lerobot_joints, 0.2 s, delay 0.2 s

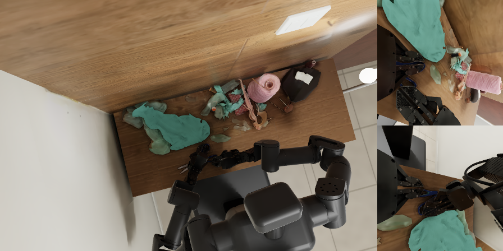R joints -27 -38 73 -130 -16 55 22, 211 85 22, -3 63 -77, 100 4 0, 7. L joints 30 36 -14 -138 9 47 -12, 293 117 21, 53 -47 -71, -67 -74 -1, 11. Camera 336 184 1496, 6 -1 -100, -26 -97 0
{"right_j1.pos": -27.3, "right_j2.pos": -38.0, "right_j3.pos": 73.3, "right_j4.pos": -129.5, "right_j5.pos": -15.9, "right_j6.pos": 55.1, "right_j7.pos": 22.3, "right_grip.pos": 7, "left_j1.pos": 30.5, "left_j2.pos": 36.3, "left_j3.pos": -14.3, "left_j4.pos": -138.1, "left_j5.pos": 9.4, "left_j6.pos": 47.4, "left_j7.pos": -12.0, "left_grip.pos": 10}

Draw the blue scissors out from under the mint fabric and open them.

{"right_j1.pos": -16.1, "right_j2.pos": -35.9, "right_j3.pos": 68.2, "right_j4.pos": -134.8, "right_j5.pos": -17.7, "right_j6.pos": 62.3, "right_j7.pos": 9.0, "right_grip.pos": 0, "left_j1.pos": 30.5, "left_j2.pos": 36.3, "left_j3.pos": -14.4, "left_j4.pos": -138.1, "left_j5.pos": 9.5, "left_j6.pos": 47.5, "left_j7.pos": -12.1, "left_grip.pos": 0}
